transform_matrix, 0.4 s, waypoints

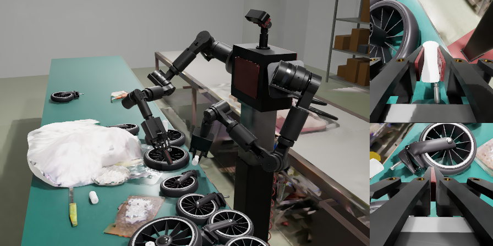R 429 69 92, -24 60 -76, 93 37 0, 0. L 277 25 65, -7 -58 -81, -82 50 -28, 20. Camera 942 1674 897, -32 -88 -34, -94 34 0
right matrix: -0.280 0.929 -0.241 0.429 0.709 0.370 0.601 0.069 0.647 -0.003 -0.762 0.092; gripper: 0.000
left matrix: -0.566 -0.821 -0.075 0.277 -0.645 0.498 -0.580 0.025 0.513 -0.280 -0.811 0.065; gripper: 0.020

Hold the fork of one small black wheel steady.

right matrix: -0.281 0.929 -0.242 0.429 0.709 0.371 0.600 0.069 0.647 -0.003 -0.762 0.092
left matrix: -0.562 -0.824 -0.073 0.276 -0.648 0.493 -0.580 0.024 0.514 -0.278 -0.811 0.048; gripper: 0.014
